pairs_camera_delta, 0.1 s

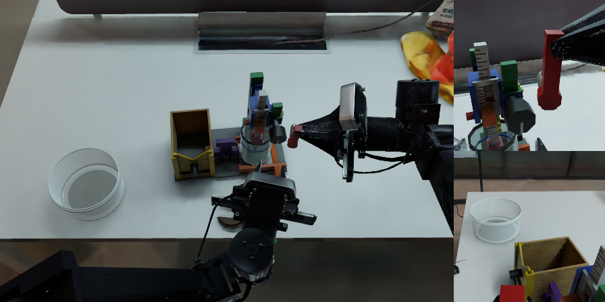R 133 -33 701, -96 -5 27, 18 -86 48, 12. L 76 34 706, 21 -84 50, 98 19 -10, 35. Camera 852, 0 -51 -86

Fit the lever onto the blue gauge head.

R: position x=-14 y=-4 z=+2 rotation rx=-1.3 ry=+2.1 rz=+1.1 grip=-12 | L: position x=+2 y=+3 z=+3 rotation rx=-0.2 ry=-0.1 rz=+0.7 grip=+1
